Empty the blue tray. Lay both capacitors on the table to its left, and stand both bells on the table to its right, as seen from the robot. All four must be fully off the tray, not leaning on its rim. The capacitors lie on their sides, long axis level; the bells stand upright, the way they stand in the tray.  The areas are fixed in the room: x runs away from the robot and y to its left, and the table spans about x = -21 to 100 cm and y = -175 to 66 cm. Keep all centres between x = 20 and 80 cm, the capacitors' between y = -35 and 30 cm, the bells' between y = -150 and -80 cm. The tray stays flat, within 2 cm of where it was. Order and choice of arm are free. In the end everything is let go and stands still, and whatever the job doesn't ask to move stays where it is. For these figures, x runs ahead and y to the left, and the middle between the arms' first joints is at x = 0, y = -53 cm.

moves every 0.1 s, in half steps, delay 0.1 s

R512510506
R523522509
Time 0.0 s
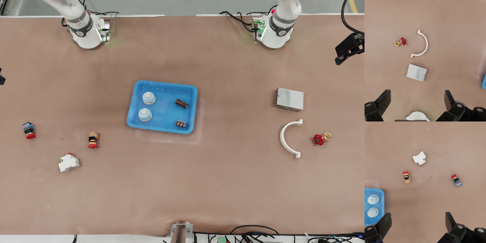C571 R356641326499600498400499504084e360593446 L613631335504600501400504492083e622593447

R541540519
R557554526
R565556533
R567558542
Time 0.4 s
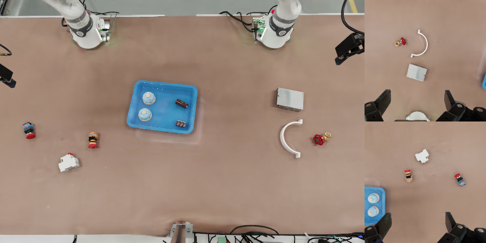C571 R363648327499600500400499502084e361593447 L613631335504600501400504492083e622593447

R566556549
R567556552
R549542544
R549542544
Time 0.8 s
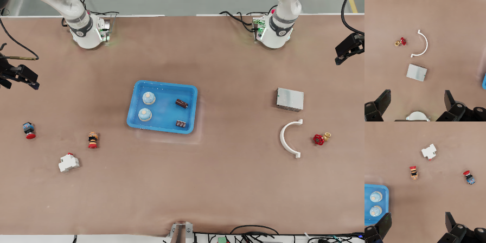C571 R373657331499600500400499502084e362592451 L613631335504600501400504492083e622593447

R550544542
R559552544
R550542538
R554544539
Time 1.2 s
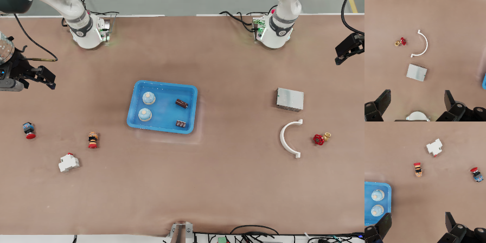C571 R381665335499600500400499502084e363592454 L613631335504600501400504492083e622593447

R554544541
R561550544498504498500
R550540538
R553542537497504497500
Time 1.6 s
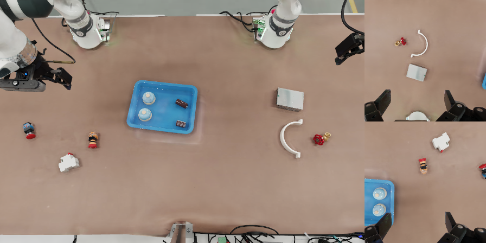C571 R389673339498600501400498502084e364592456 L613631335504600501400504492083e622593447

R555544537495506497500
R563550541495506497500
R553538537495506497500
R554538539497504495500
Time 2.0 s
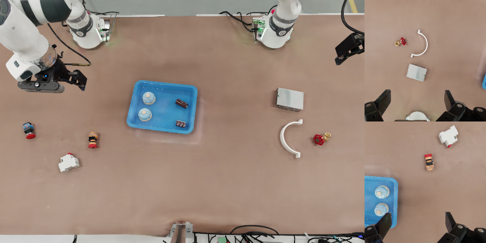C571 R397682343497600501400497502084e365592456 L613631335504600501400504492083e622593447

R556540539497504495500
R563546541497504495500
R553538535497506497500
R555542537497506497500
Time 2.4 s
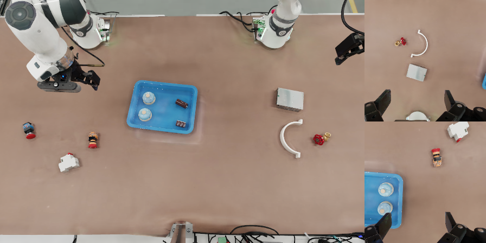C571 R405689347498600501400498502084e366592457 L613631335504600501400504492083e622593447

R559546534497506497500
R565552534497506495500
R555544526499504496500
R557548526499504496500
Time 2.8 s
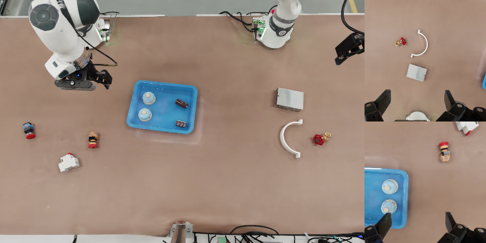C571 R413696352498600500400498502084e367592457 L613631335504600501400504492083e622593447

R561554525499504496500
R569562525499506496500
R558552522499506496500
R558554522
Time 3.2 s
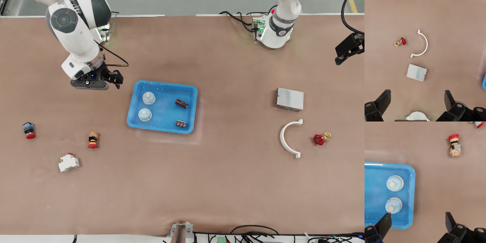C571 R422704356498600500400498502084e369592455 L613631335504600501400504492083e622593447

R558554522
R565560524
R553550519
R553554519
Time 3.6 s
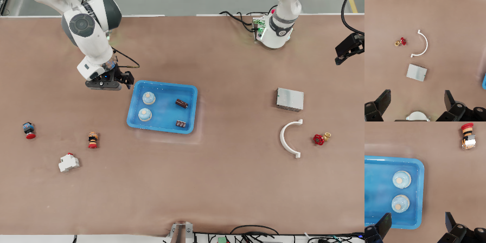C571 R430712360500600501400500503084e371593451 L613631335504600501400504492083e622593447

R553556517
R557564518
R546554514
R549560516
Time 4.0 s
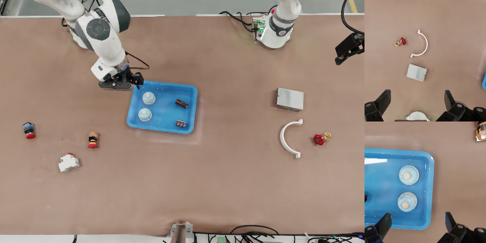C571 R438720364500600501400500503084e374594446 L613631335504600501400504492083e622593447

R548564514
R553570515498502500500
R544558513
R539558510
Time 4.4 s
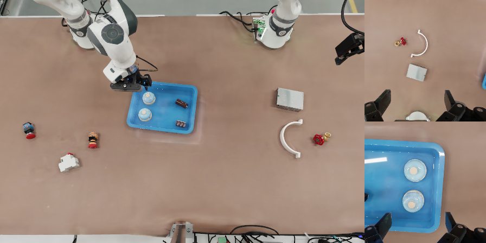C571 R445729367500600501400500503084e377596440 L613631335504600501400504492083e622593447

R531550503
R528546498
R526540496
R525534494
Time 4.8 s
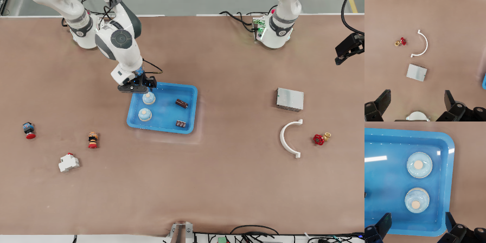C571 R448736369500600501400500503084e379599435 L613631335504600501400504492083e622593447

R523526493
R518522490
R514518489
R511518487
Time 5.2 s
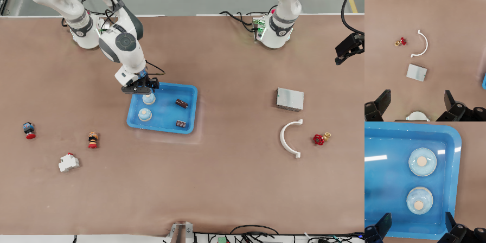C571 R450740370500600502400500503084e381600432 L613631335504600501400504492083e622593447

R511520487
R511518487
R510514488
R509508486
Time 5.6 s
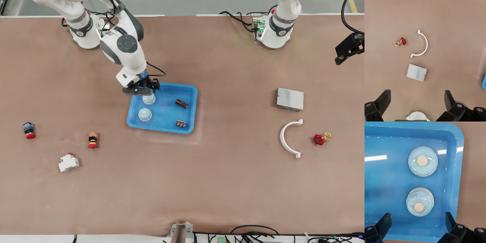C571 R450743370500600502400500503084e381601430 L613631335504600501400504492083e622593447

R509504486
R509500486
R510500488
R508500488
R508500488
R508500488
R508500488
R508500488
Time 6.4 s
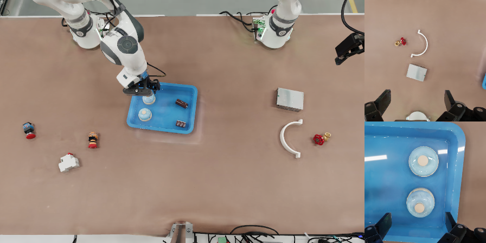C571 R450743370500600501400500503084e382602430 L613631335504600501400504492083e622593447

R506502490
R505502493
R503502495
hold
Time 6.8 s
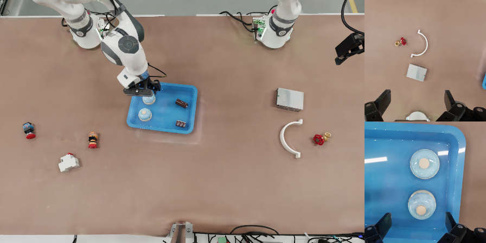C571 R451743369500600500400500504084e382602429 L613631335504600501400504492083e622593447

hold
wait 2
R498520500 L492506502500496500500
R498538502 L486512503500492500500
R498566502 L467526507500488500500
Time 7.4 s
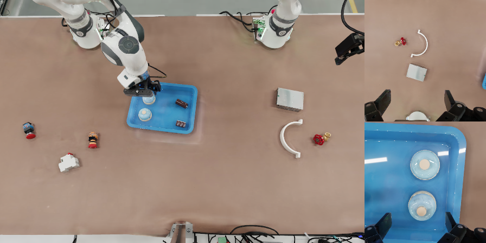C571 R451744368499600500400500504084e383603428 L613632335504600502401504491083e621593447

R497588505 L449538510498486500500
R497588507 L433552513498484500494
R499578504 L424558519498484500494
R500552502 L435548523497486503495
